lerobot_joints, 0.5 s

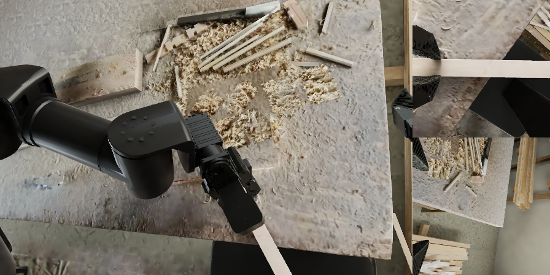R joints 20 -8 -27 -153 16 71 58, 374 -321 217, 77 26 -59, 31 -95 -2, 95. L joints 110 159 69 -119 -8 47 -70, 208 -2 27, -21 3 -98, -55 82 15, 25. Camera 140 -213 715, 26 40 -88, 11 -92 -38
{"right_j1.pos": 19.7, "right_j2.pos": -7.9, "right_j3.pos": -26.5, "right_j4.pos": -153.1, "right_j5.pos": 15.8, "right_j6.pos": 71.0, "right_j7.pos": 58.4, "right_grip.pos": 100, "left_j1.pos": 110.0, "left_j2.pos": 158.9, "left_j3.pos": 68.7, "left_j4.pos": -119.1, "left_j5.pos": -8.1, "left_j6.pos": 46.6, "left_j7.pos": -69.7, "left_grip.pos": 27}

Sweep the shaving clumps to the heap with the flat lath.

{"right_j1.pos": 19.7, "right_j2.pos": -7.9, "right_j3.pos": -26.5, "right_j4.pos": -153.1, "right_j5.pos": 15.8, "right_j6.pos": 71.0, "right_j7.pos": 58.4, "right_grip.pos": 100, "left_j1.pos": 107.8, "left_j2.pos": 143.3, "left_j3.pos": 70.4, "left_j4.pos": -133.1, "left_j5.pos": -7.9, "left_j6.pos": 52.6, "left_j7.pos": -67.9, "left_grip.pos": 0}
